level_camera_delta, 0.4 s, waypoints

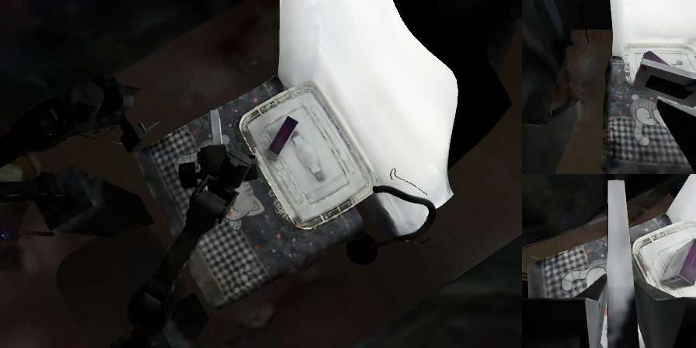R -105 1100 229, -11 76 64, 99 3 13, 16. L -271 1006 335, 66 64 40, 52 0 -86, 85. Camera 1284, 0 99 17, 100 0 0

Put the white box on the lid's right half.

R500476500501500500484
